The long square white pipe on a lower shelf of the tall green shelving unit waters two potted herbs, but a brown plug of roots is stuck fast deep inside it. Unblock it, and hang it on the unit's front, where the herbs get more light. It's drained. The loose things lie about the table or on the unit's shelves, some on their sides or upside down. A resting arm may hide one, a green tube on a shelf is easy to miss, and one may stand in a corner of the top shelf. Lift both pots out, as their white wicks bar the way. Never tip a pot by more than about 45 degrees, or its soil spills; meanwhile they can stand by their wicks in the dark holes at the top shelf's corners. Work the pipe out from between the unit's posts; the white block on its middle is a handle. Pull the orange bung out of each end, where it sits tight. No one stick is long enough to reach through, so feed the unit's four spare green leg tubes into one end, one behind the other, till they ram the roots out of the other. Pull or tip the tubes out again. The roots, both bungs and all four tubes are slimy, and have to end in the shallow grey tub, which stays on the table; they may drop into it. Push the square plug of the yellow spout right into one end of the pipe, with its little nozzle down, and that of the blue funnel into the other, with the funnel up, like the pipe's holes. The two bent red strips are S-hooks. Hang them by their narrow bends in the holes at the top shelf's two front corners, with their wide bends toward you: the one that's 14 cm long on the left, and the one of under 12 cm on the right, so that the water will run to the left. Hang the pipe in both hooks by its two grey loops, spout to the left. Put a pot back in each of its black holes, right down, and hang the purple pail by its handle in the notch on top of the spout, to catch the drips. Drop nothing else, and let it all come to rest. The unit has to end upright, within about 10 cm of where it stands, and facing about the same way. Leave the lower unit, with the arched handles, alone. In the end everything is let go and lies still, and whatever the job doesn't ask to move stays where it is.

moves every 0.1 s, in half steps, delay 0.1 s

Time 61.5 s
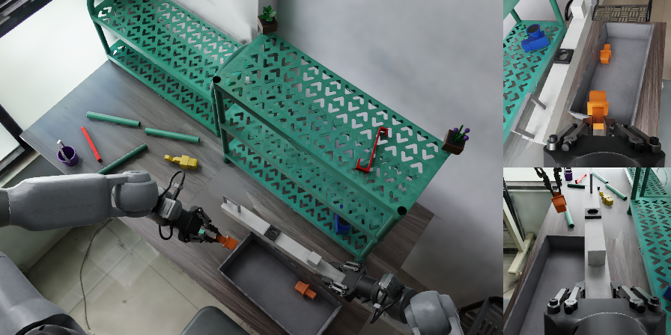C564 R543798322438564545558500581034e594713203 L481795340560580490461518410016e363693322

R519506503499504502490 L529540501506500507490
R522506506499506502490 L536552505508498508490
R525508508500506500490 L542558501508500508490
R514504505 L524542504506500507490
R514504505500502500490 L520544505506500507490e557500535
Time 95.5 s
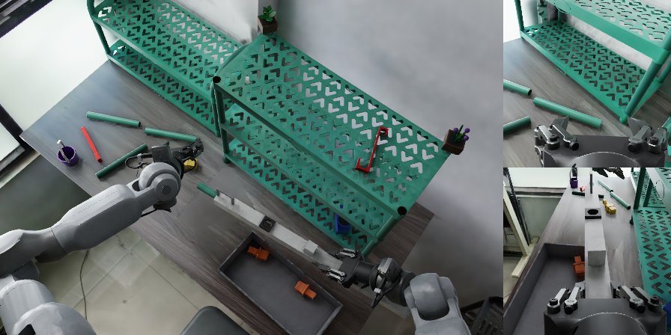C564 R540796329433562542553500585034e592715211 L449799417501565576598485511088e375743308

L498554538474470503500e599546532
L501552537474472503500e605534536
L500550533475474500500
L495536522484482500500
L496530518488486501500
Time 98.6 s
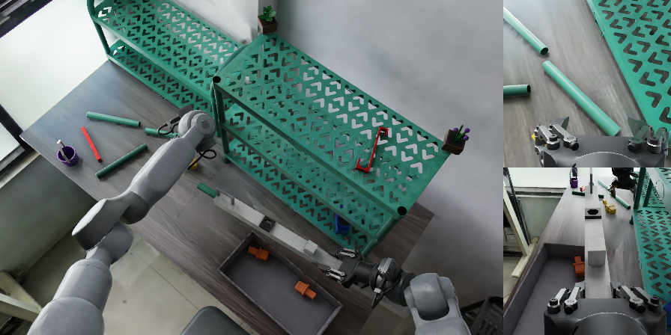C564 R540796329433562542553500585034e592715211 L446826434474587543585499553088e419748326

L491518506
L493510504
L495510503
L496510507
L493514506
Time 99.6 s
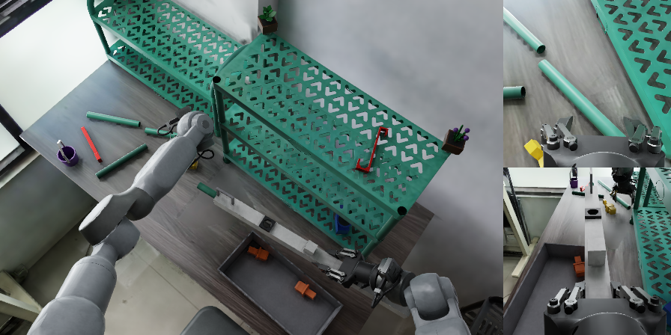C564 R540796329433562542553500585034e592715211 L444832436474587542585500553077e423746328

L498500499500500500460
L498500499500500500460
L498500499500500500468
L495502497498500501483
L495502497498500501483
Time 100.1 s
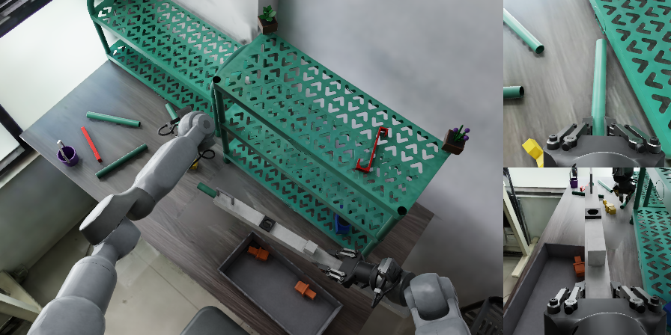C564 R540796329433562542553500585034e592715211 L445832436474587542585500553018e423746328

L494500500500498500483
L494500500
L496500499
L496500499
L496500499
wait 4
R500500500500498500490 L501490498
R501500502500496500490 L503480495
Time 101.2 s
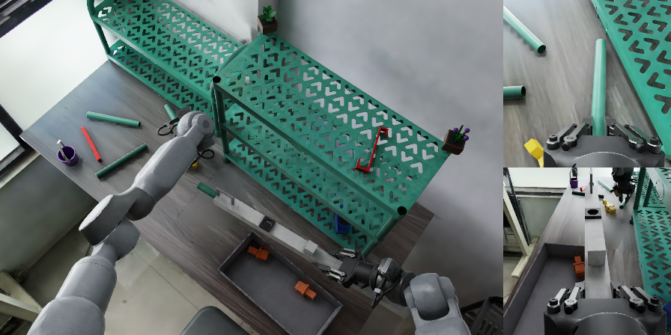C564 R540796329433562542553500585034e592715211 L444832436473587542584500554018e423746328

R499498502500494500490 L503468489502508501490
R499498504500492500490 L500462484502516501490
R501498504500488500490 L494466477503526503490
R502500506500488500490 L493466473505532505490
R502500508502490499490 L489474468505536505490
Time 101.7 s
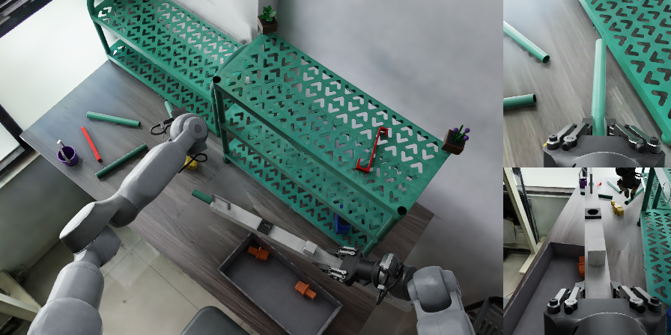C564 R540795329430561536546501589034e591716215 L442824432477586546591502542018e410748324

R500500506502488499490 L489476468505540505490
R500500506500488500490 L485478467505540505490e395460486
R500500508500490500490 L487478466503540505490e397444492
R500498506500490500490 L483480465504542509490
R501500504499492498490 L488484462504542507490
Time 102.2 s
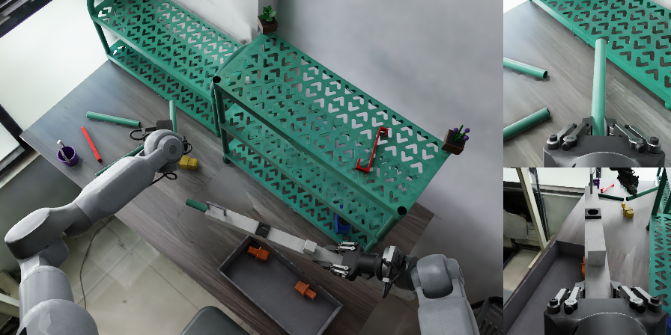C564 R540795330426561530537500593034e589716222 L438818425491583556599505509018e384741319

R502500506499494498490 L485484460504540507490
L483482461504540507490e427412497
L483484461504540507490e434400501
L479486460504540509490
L481488458502540508490
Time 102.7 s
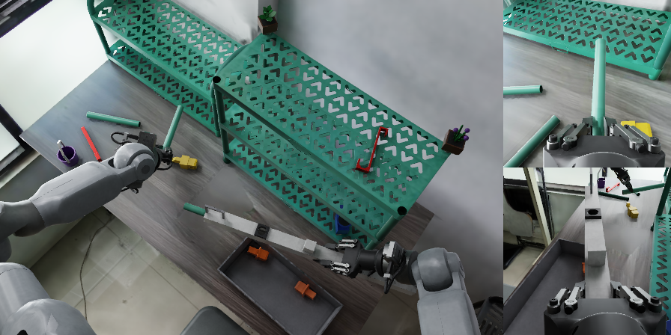C564 R540795330426561527534500594034e588716225 L433812416508579560596511473018e366720317

L481486460502538508490
L480484462504538507490
L481486460504540507490
L475488459502538508490
L477488459502538508490
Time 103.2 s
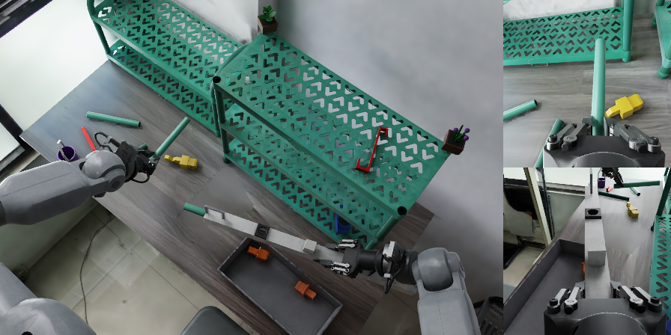C564 R540795330426561527534500594034e588716225 L429806408525578558579517442018e358697315

L475488461504538507490
L475488461502538508490
Re503488503 L473488460503538510490
Re503488503 L476486463504538507490
L475490461502538508490
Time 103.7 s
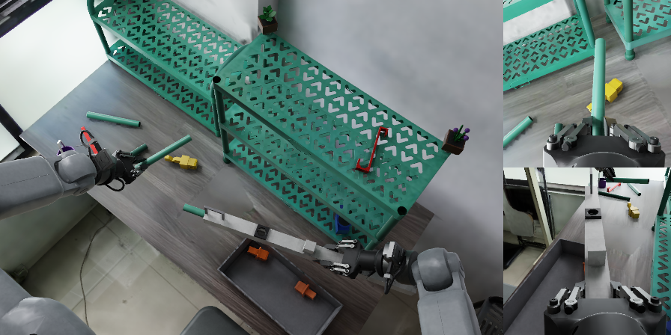C564 R540795330426561526534500594034e588715225 L424801399540577549552525418018e358678314

L471488462502536508490
L470484466504536507490
L469486467504536509490
L469486467504536509490
L470486466504538507490
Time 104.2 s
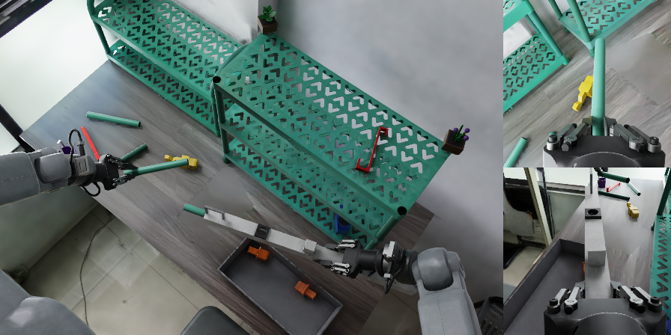C564 R540795330426561527534500594034e588714225 L420796389551578536519530407018e361666314

L470486466504538507490
L469484467504536507490
L479492483502520506490
L481494484502516506490
L488492476502524506490
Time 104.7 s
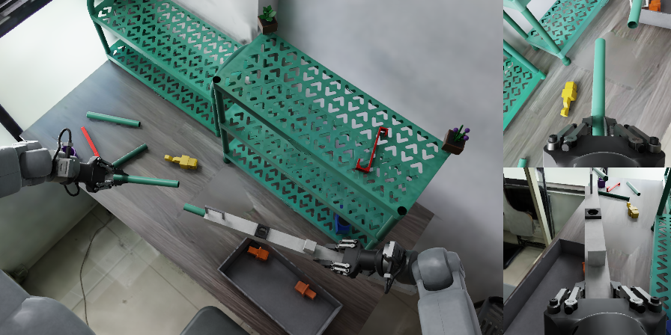C564 R540795330426561527534500594034e588714225 L415792382556579523490534407018e363660313

L485492481502520506490
Re501488504 L492494486501514504490
Re501488504 L498496486501512502490
L502498485501510502490
L503498487501508502490
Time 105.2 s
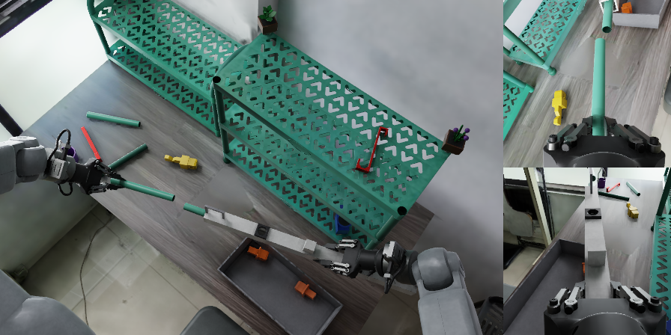C564 R540795330426561527534500594034e588713226 L414790377557581515475535410018e363657313

L508498492
L511500493e487508491
L511500495e487508489
L507502496
hold
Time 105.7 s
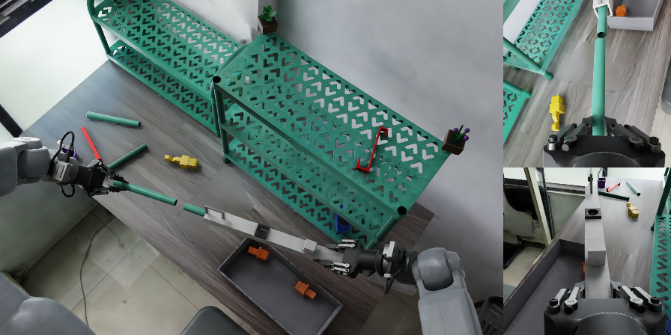C564 R540795330426561527534500594034e588713226 L416790375557581514472535411018e362658311

hold
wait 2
L504504499501502502490
L508506500
L530504496
L543506489501502502490
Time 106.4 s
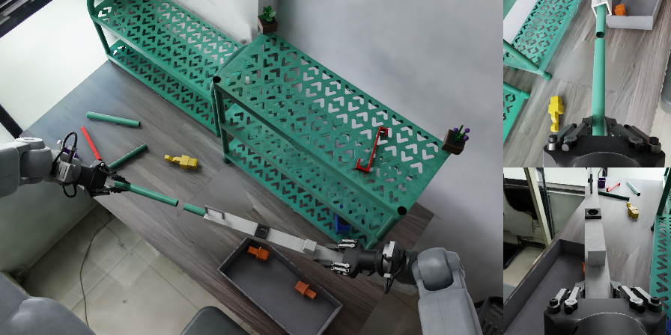C564 R540795330426561527534500594034e588713226 L418791375556582514471535411018e362658312

L560502478
L562500477
L551498480
L539500483
L536500486
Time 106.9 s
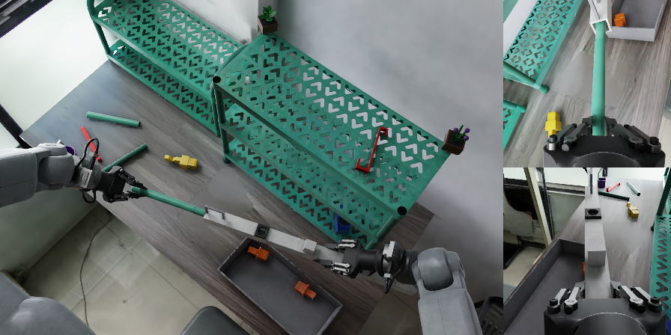C564 R540795330426561527534500594034e588713226 L429791372555582513470535411018e362660312

L531500486
L524498489
L519500493
L515500494
L515500494
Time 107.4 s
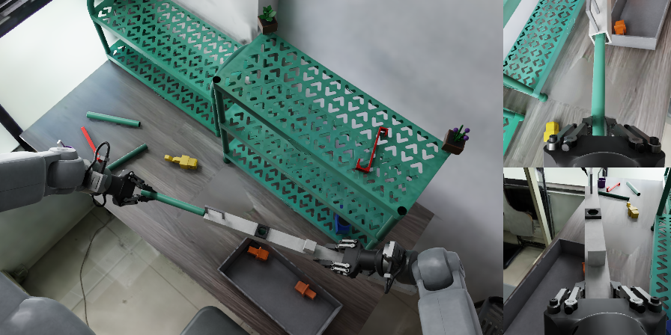C564 R540795330426561527534500594034e588713226 L436791369556582513470535411018e361661312

L515500494
L517500493
L513500494
L510500497
hold
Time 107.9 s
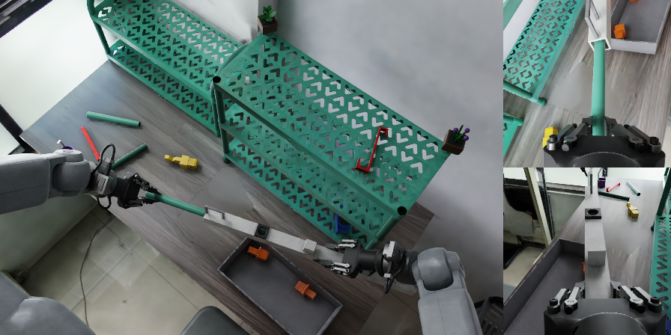C564 R540795330426561527534500594034e588713226 L439791368556582513470535411018e361662312

hold
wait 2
L511502495
L525502491
L549500483
L564500477
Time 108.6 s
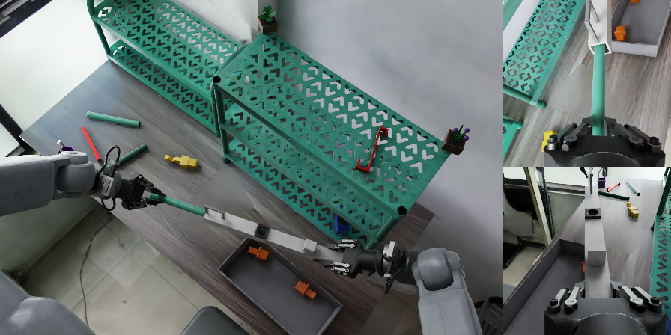C564 R540795330426561527534500594034e588713226 L442792367555582514470535411018e361664313

L546500479
L544500480
L556502479
L552498478
L547498481
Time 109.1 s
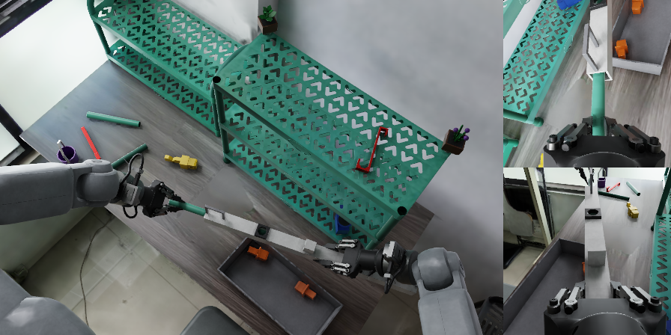C564 R540795330426561527534500594034e588713226 L456792362555582514470535411018e359672314

L551502482
L542500481
L524498489
L511498495500502500524
L507498494500502500524
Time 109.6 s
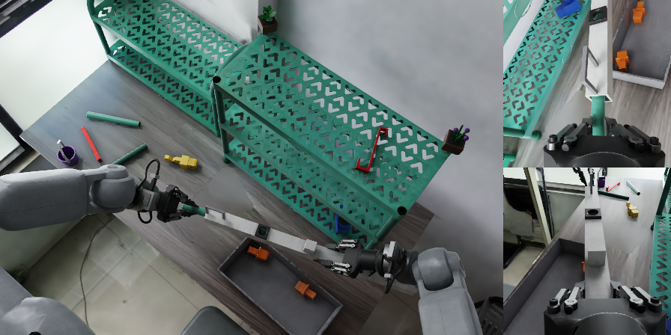C564 R541795330426562527534500594034e588713226 L464792359555582514470535411019e358681315

L503498497500500500519
L499500498500500500505
hold
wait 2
L493486496
L485470491
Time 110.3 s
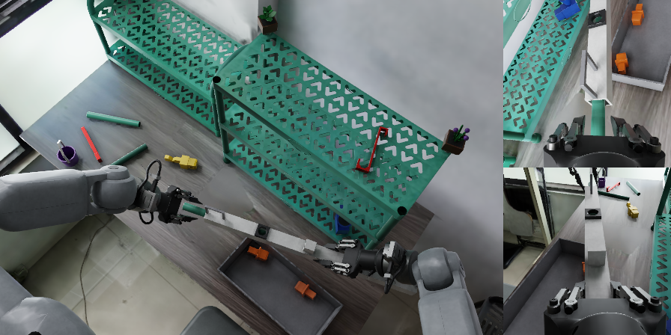C564 R540795330426561527534500594034e588713226 L464792358555582514470535411040e358680315

L475456498500494500500
L468452502499488498500
L464478520501478496540
Re501490504 L464504536500468492540e504474493
Re501490504 L463520541500464492536
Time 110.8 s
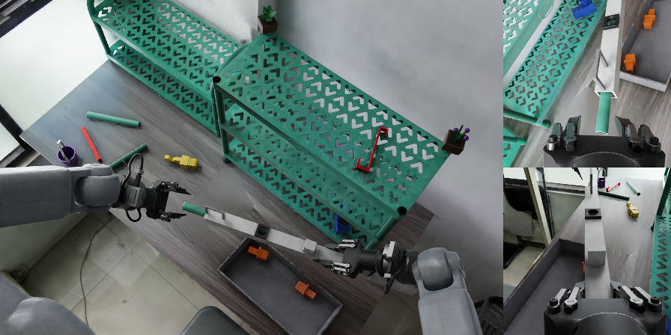C564 R540795330426561527534500594034e588713226 L458784361556580521483536408062e360664312

L461524550500464494517
L465526548500462492507
L465524555502462491500
L464526551500462492500
L464524551500462492500
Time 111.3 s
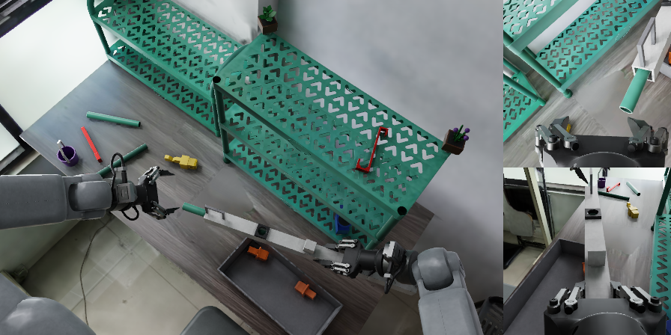C564 R540795330426561527534500594034e589712226 L449789373552576540518536408088e359667312

L466522550500462492500
L464524553500462492500
L466524552499462490500
L464524553500462492500
L464522553502464491500
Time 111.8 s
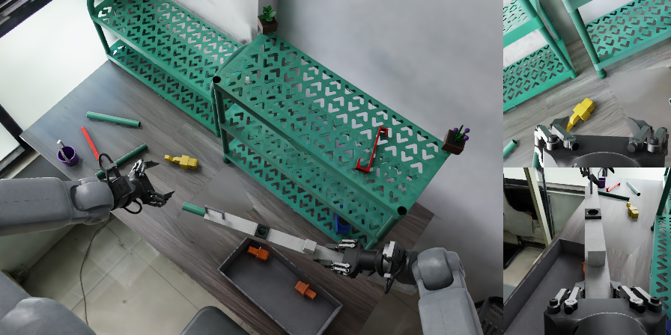C564 R540795330426561527534500594034e589712226 L440796386541572556552532421088e357676313

L466522552502464491500
L464522553500462492500
L467520554499462490500
L468518558501462489500
L467518556502462491500
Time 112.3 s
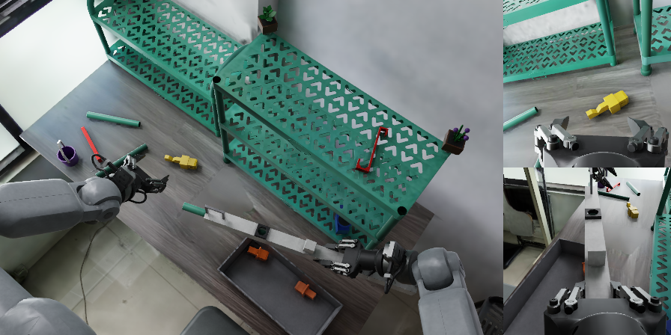C564 R540795330426561527534500594034e589712226 L430802399525570567579526444088e357689315

L469518556502462491500
L469518556502462491500
L467518556501462489500
L465518557501462489500
Re501490504 L464518559504460491500
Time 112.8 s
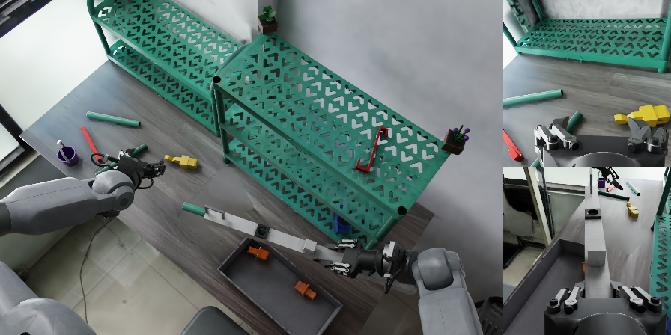C564 R540795330426561527534500594034e589712227 L422809411505568573595519475088e359704315

Re501490504 L465518557502460491500
L467518556501462489500
L466516559501462489500e533574500
L463518555502460491500e539578500
L460520554502460491500
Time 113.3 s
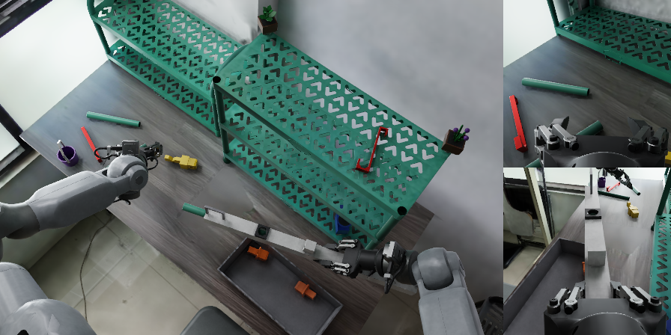C564 R540795330426561527534500594034e589710227 L413814424485568572599511510088e366722316

L464520553501462489500
L467516548502466491500
L474510536500474494500
L479508528500480494500
L480506526501482496500
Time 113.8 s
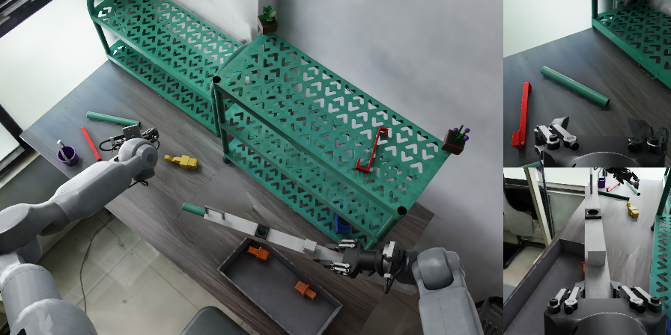C564 R540795330426561527534500594034e589710227 L406819434471570566593504537088e377734319

L483508523501482496500
L489504520501486496500
L488502516501488498500
L491500513499492498500
L495502512499494498500
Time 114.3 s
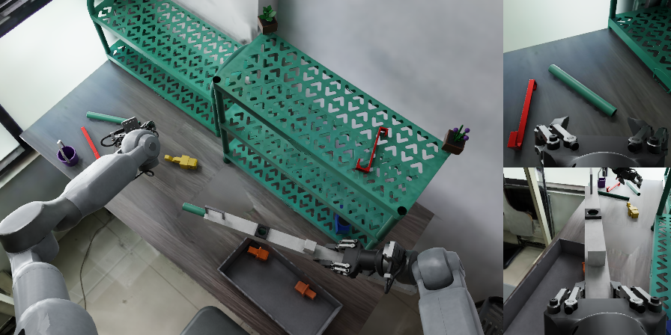C564 R540795330426561527534500594034e589710227 L403821438465570562588502548088e384738321

L493502512501492498500
L493504512501490498500
L492502510499492498500
L496498507
L499498504
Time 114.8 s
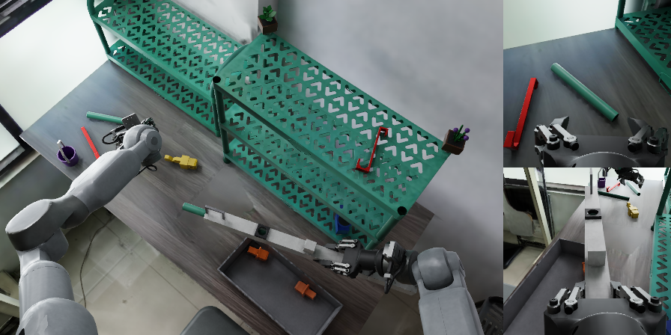C564 R540795330426561527534500594034e589710227 L401822441462571559585501553088e387739323

hold
hold
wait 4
L491508513
L482518525
L477526529
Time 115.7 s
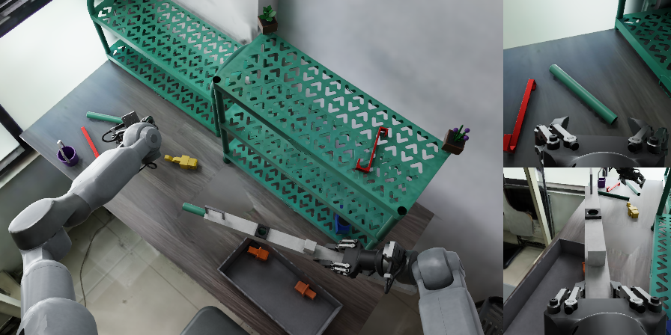C564 R540795330426561527534500594034e589710227 L401823442463571559585500553088e389739323

L476526525501496502500
L478524520
L484518517
L485514514
L489510511
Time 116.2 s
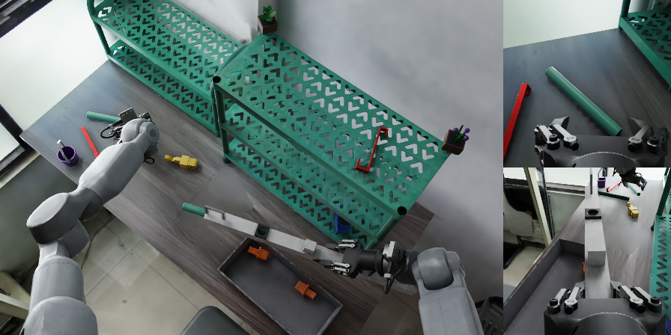C564 R540795330426561527534500594034e589710227 L396828449461571559584500554088e397740327

L492510508
L492510508
L494512508
L491512506
L493508504
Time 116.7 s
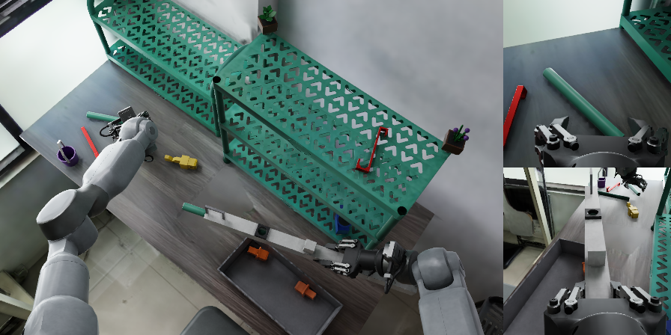C564 R540795330426561527534500594034e589710227 L395831451461571559584500555088e402740329

L494504502500500500460
L499500502500500500460
L501500502500500500460
L502500499500500500460
L502502499500500500460
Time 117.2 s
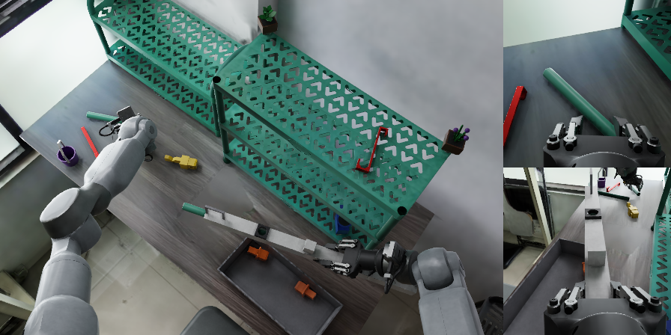C564 R540795330426561527534500594034e589710227 L394831452461571559584500555039e404740329

L499504498500500500467
L499502498500502500483
L500502500500502500483
L500502500500500500483
hold
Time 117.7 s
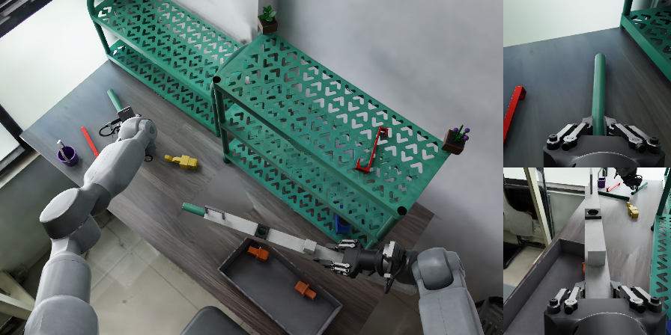C564 R540795330426561527534500594034e589710227 L394831452462571559584500554017e403740329

hold
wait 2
L503492495
L506482490
L508466483500508500490
L511458479501516502490
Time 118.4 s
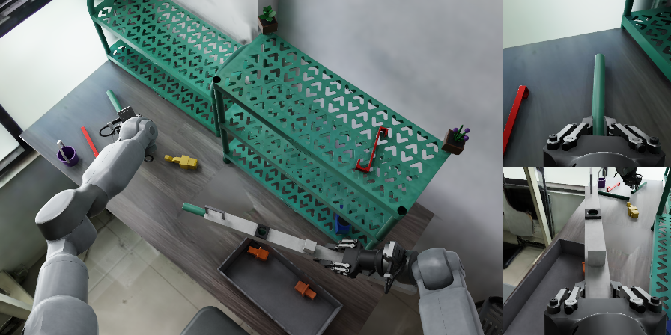C564 R540795330426561527534500594034e589710227 L394829450461571559584501554017e399740328

L515462471503526503490
L521470463505534503490
L518476458503538505490
L518476458503540505490
L518478458503540505490
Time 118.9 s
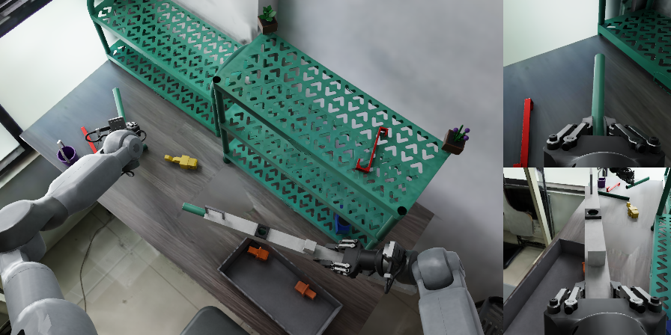C564 R540795330426561527534500594034e589710227 L397821442476568569595503531017e377732320

L512482453504540507490
L514482453504540507490
L514484451502540508490
L514482453502540508490
L511482454502540508490
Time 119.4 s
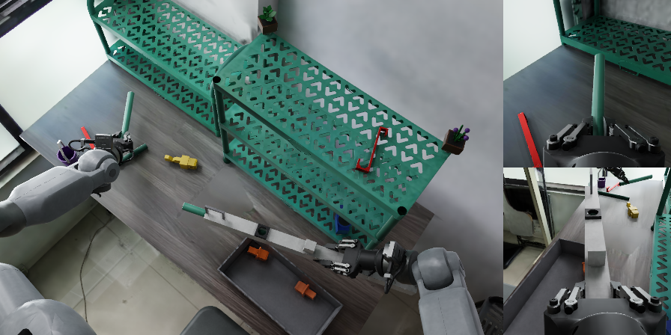C564 R540795330426561527534500594034e589710227 L400815432499564577600508496017e361715315

L511484454502540508490
L508484452502540508490
L508484450502540508490
L506484453502538508490
L508486452502538508490
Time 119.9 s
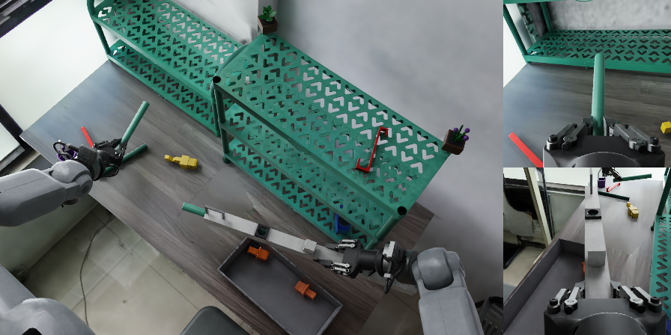C564 R540795330426561527534500594034e589710227 L403809422523562575591514461017e357695315

L508486452502538508490
L506484453502538508490
L506482453504540507490
L504484453504538507490
L502486454502538508490e518458514
